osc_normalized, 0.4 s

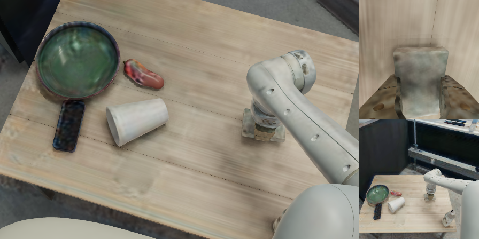R 618 -128 33, 0 0 -100, 100 8 0, 50. Camera 128 -57 1289, 34 9 -94, 26 -96 0

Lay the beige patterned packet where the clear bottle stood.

[0.016, -0.021, -0.065, -0.002, 0.003, 0.000, 0.92]
